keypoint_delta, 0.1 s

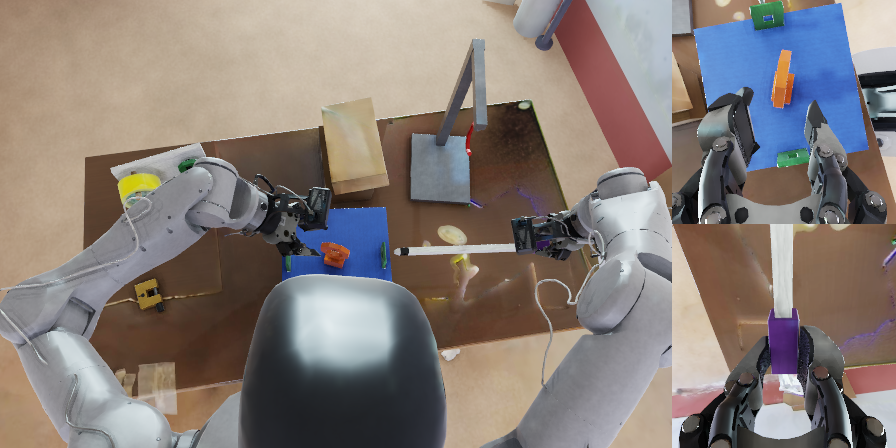R 443 1048 349, -24 97 -1, -5 0 100, 24. L -28 964 330, 70 71 -9, -13 0 -99, 41. Camera 1224, 1 93 35, 100 -1 0

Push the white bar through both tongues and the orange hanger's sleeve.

R497500500500500523502500476 L504505500500500496501500505
